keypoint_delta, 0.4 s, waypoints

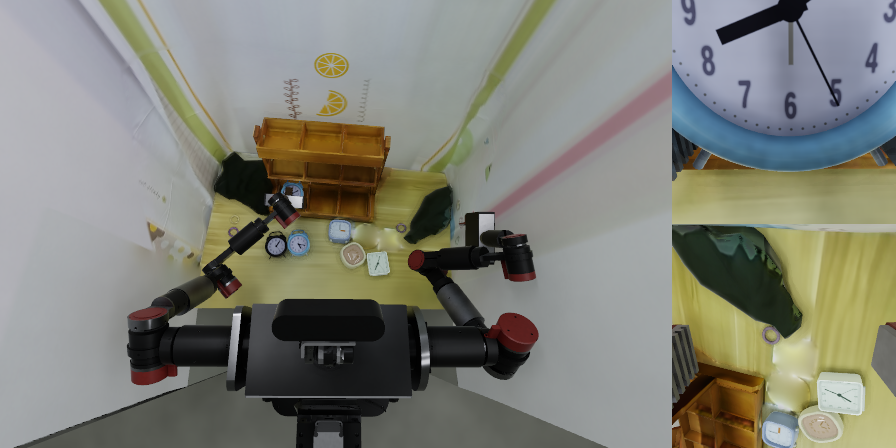R 411 965 283, 2 95 30, -1 30 -95, 70. L -162 1191 487, 4 94 34, 100 -1 -9, 69. Camera 1267, 1 95 32, 100 -1 0

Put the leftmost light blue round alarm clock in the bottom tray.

R500500500500500500500500500 L505500516488500502516500501
